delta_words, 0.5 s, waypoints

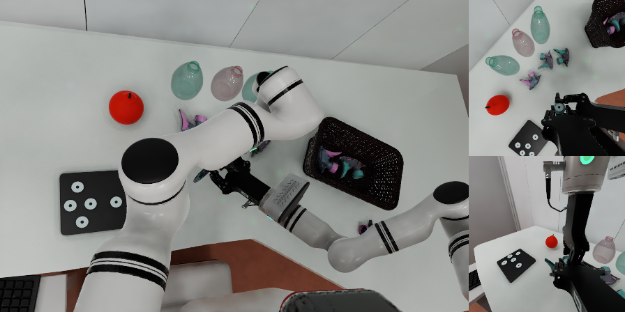R 215 722 198, -66 45 60, 67 0 74, 31. L 211 702 202, 0 100 0, 73 0 -68, 33. Camera 861, 32 91 28, 94 -34 0

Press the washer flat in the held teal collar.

R right 0 tipaway 0 close 31 L left 15 up 1 away 13 tipaway 0 close 1
